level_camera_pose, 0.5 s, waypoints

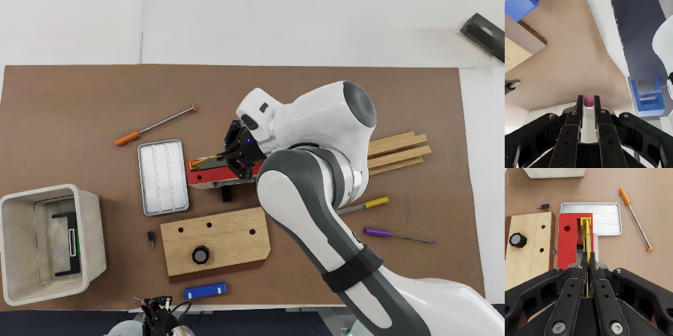R -53 606 108, -60 80 -8, -13 -1 99, 4. L -280 811 -287, -65 71 26, -37 0 -93, 15. Camera 885, 2 99 13, 100 -3 0
R487651277440580492487499599004 L430703178435571526463500407015

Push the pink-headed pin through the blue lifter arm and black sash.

R487654276440579492484498599000 L430703178435571526463500407000
